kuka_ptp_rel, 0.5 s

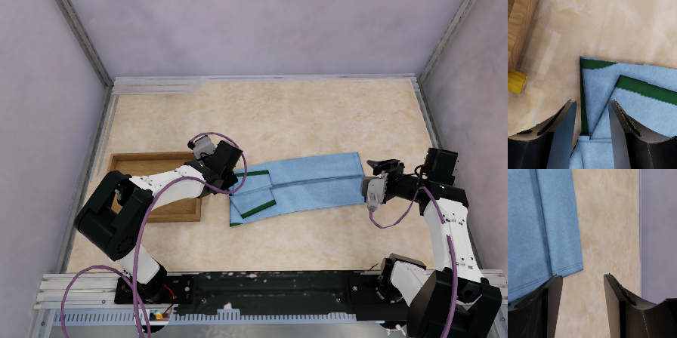R joints -18 55 35 -35 -56 -108, 270 -263 157, 56 69 -47, 66 -2 75, 39. L joints -36 93 48 -14 -25 -59, 314 131 40, 62 7 -78, 41 -87 25, 30. Camera -181 21 949, 50 2 -86, 0 -100 -2

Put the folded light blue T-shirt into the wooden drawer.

R: GRIP(40.0)
L: PTP_REL {A1 0.00, A2 0.80, A3 -0.89, A4 1.78, A5 0.03, A6 0.02}
L: GRIP(30.4)
